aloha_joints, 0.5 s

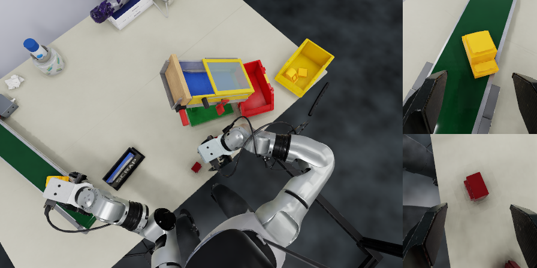R joints -24 -81 27 -25 42 25 51, 227 -118 62, 9 66 -75, 99 -12 1, 61. L joints -63 -9 36 -4 35 74 7, 397 248 110, 68 48 -55, 57 -82 0, 61. Camera 136 -33 823, 21 -16 -96, -60 -80 0
[-1.094, -0.162, 0.627, -0.065, 0.606, 1.289, 0.127, 0.74, -0.417, -1.418, 0.467, -0.444, 0.728, 0.442, 0.894, 0.74]

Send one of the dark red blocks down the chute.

[-1.094, -0.162, 0.627, -0.065, 0.606, 1.289, 0.127, 0.75, -0.537, -1.369, 0.540, -0.420, 0.648, 0.515, 0.983, 0.76]
